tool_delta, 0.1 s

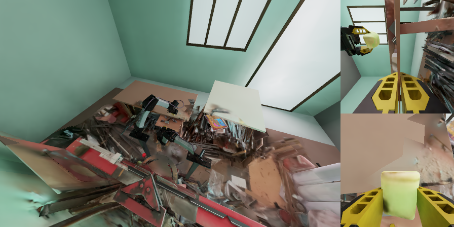R 47 913 851, 22 85 48, 90 2 -44, 52. L -60 1041 708, 37 0 93, 2 100 -1, 2. Camera 920, 0 74 67, 100 0 0

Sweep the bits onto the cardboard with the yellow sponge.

R507436496511498481490 L500500500500500500498
